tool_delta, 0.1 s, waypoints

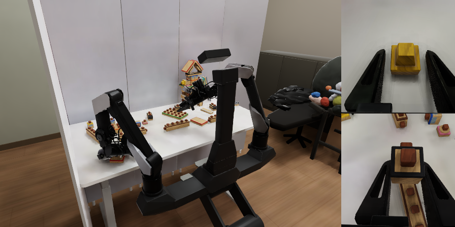R 45 479 1128, -88 42 -21, -24 -3 97, 31. L -142 599 902, 67 38 64, 68 1 -73, 50. Camera 613, 0 41 91, 100 0 0

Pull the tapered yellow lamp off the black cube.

R485516522503497500469 L500500500500500500501
